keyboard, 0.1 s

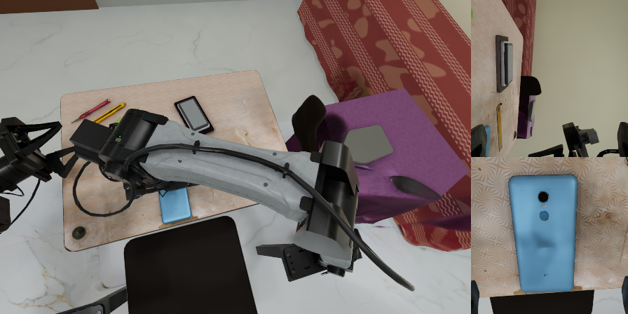R -92 510 138, 1 99 11, 97 -4 25, 98. L -306 479 215, 74 4 67, -2 -100 8, 91. Camera 614, 12 92 37, 99 -12 0

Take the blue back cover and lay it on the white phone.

R> f1
